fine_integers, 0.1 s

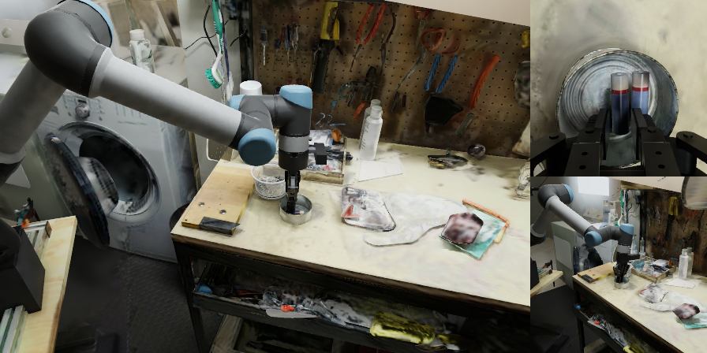R 733 -141 37, -9 -19 -98, -41 -89 21, 18. Camera 391 -807 668, 30 75 -59, 93 -37 0
73278,-14080,3732,28615,-6334,-707,1759

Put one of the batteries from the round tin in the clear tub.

73680,-14444,3037,28682,-6408,-692,1782
